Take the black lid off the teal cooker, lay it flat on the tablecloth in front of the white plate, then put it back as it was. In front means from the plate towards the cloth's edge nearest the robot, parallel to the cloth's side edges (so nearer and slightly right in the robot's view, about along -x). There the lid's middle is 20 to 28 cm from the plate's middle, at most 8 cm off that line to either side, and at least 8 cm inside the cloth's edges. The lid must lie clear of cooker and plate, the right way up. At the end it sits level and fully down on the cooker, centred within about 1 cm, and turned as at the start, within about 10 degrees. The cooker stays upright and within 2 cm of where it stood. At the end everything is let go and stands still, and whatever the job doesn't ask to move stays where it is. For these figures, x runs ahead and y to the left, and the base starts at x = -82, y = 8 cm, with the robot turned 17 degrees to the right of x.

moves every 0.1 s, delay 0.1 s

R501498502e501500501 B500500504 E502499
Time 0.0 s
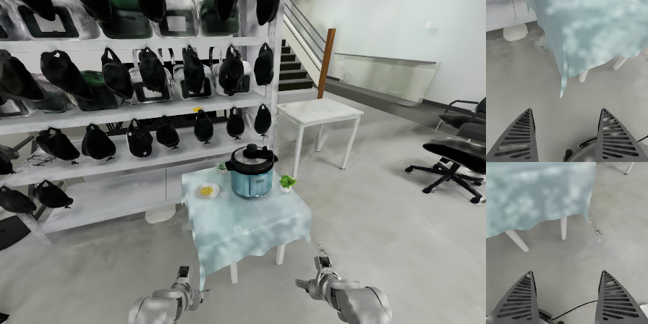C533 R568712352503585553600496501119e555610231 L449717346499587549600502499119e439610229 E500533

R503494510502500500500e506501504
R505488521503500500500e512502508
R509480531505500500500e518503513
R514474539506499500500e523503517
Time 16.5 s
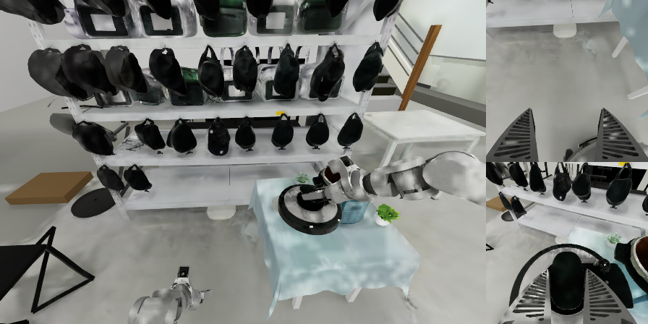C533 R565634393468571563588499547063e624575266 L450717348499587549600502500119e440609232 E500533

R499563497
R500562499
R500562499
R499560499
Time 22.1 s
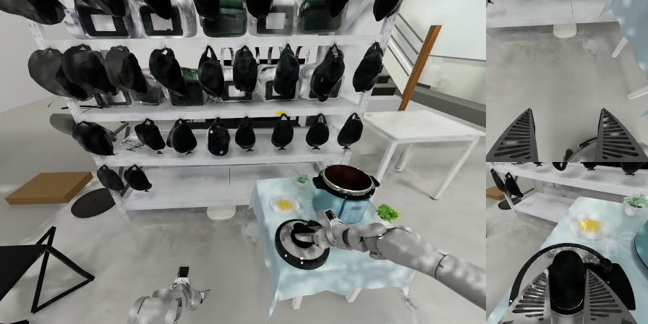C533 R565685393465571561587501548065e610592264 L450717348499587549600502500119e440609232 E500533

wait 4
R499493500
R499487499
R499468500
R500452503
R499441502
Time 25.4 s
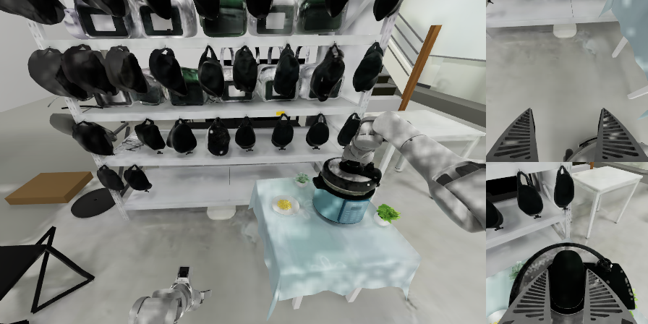C533 R627627445533572561588500453065e589564312 L450717348499587549600502500119e440609232 E500533

R502497503
R502495502
R502496502
R502496502
R502495502
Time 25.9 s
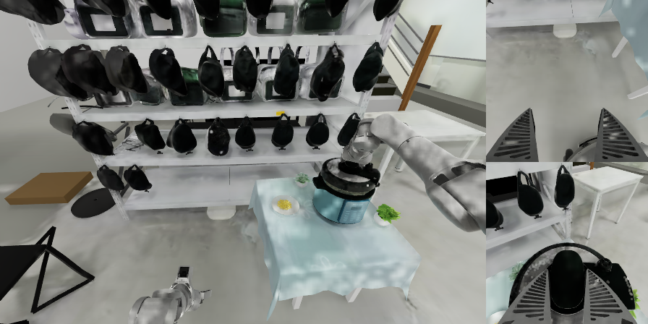C533 R627627445533571562588500453065e588564312 L450717348499587549600502500119e440609232 E500533

R502496501
R501497501
R501497501
R501498500
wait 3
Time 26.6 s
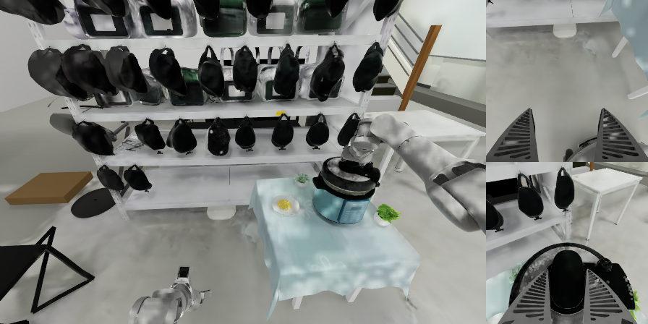C533 R627626446533571562588500452065e588564312 L450717348499587549600502500119e440609232 E500533

hold
R500503499
R499506499
R499510499
R499513499
R499516499
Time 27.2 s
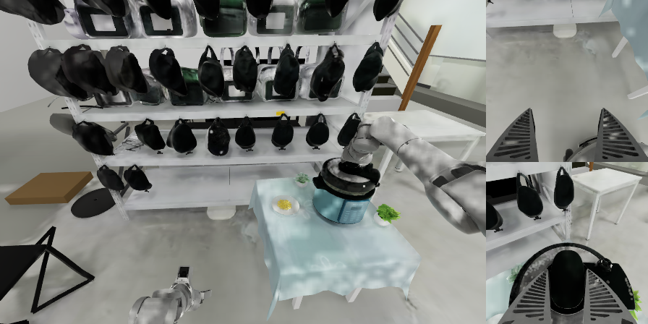C533 R627629446534571562588501452065e588565312 L450717348499587549600502500119e440609232 E500533

R500516499
R499513499
R499511499
R499510499
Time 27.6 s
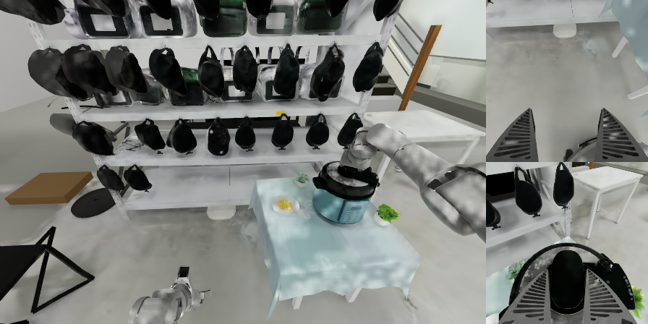C533 R627634446533571562588501452065e586566312 L450717348499587549600502500119e440609232 E500533

R500509499
R500506499
R498505498
R498505497
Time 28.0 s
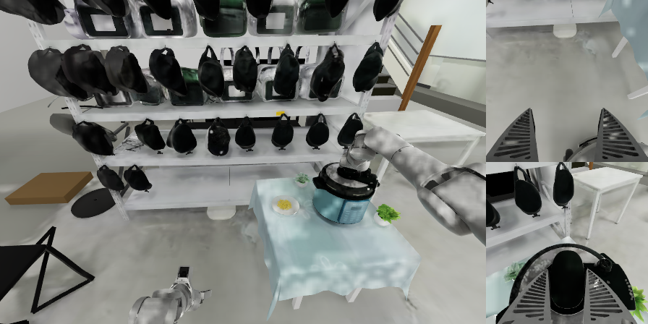C533 R628635446534570563588501452065e586566312 L450717348499587549600502500119e440609232 E500533

R498504497
R498504497
R498505497
R498504497
R498504497
R498504497
R498503498
R498503498
R499503498
R499503498
R499502498
R499502498
R499502498
R499502498
R499503498
R499503498
R499502498
R499501498499498501490
R499501497499495501490
R499500497499493500490
R500499498500492500490
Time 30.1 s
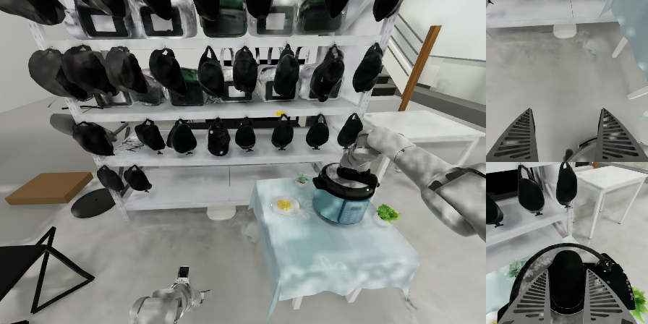C533 R627635446530571564590501457065e588566311 L450717348499587549600502500119e440609232 E500533

R501500499500493500490
R501500500500494500490
R500499500500494500490
R500499500500495500490
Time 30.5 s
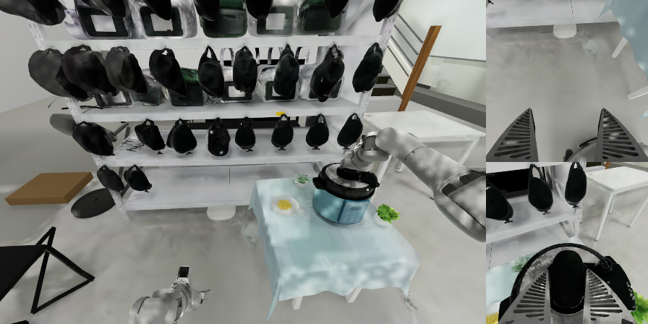C533 R627635446523571567594501466065e592566309 L450717348499587549600502500119e440609232 E500533

hold
hold
hold
hold
